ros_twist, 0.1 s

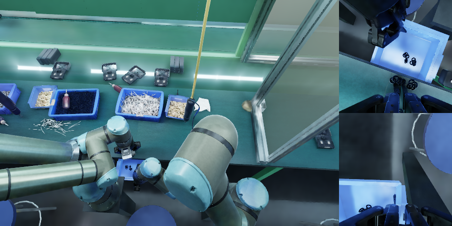R 83 181 -57, 3 34 -94, -100 0 -3, 7. L 202 215 16, 0 0 -100, -32 95 0, 6. Camera -140 8 1002, 51 1 -86, 5 -100 1

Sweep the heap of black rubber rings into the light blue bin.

right_twist: {linear: {x: 0.000, y: 0.000, z: 0.000}, angular: {x: 0.00, y: 0.00, z: 0.00}}
right_gripper: {position: 0.000}
left_twist: {linear: {x: -0.036, y: -0.020, z: 0.004}, angular: {x: -0.02, y: -0.01, z: -0.58}}
left_gripper: {position: 0.007}
